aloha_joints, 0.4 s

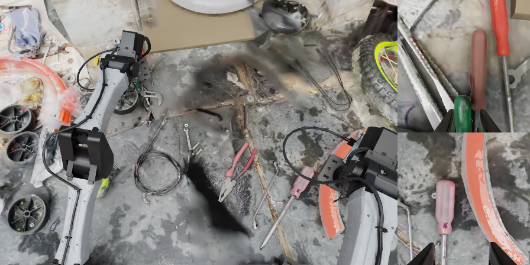R joints -29 72 64 -63 1 3, 233 -386 172, 28 -18 -94, -54 -84 -1, 42. L joints -11 156 147 -50 -14 -23, 630 163 55, 54 13 -83, 26 -97 2, 19. Camera 51 -50 859, 40 0 -91, -1 -100 0
[-0.195, 2.722, 2.565, -0.871, -0.237, -0.400, 0.20, -0.512, 1.255, 1.117, -1.093, 0.016, 0.058, 0.43]

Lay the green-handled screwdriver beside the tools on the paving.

[-0.197, 2.758, 2.559, -0.880, -0.235, -0.403, 0.20, -0.512, 1.255, 1.117, -1.093, 0.016, 0.058, 0.44]
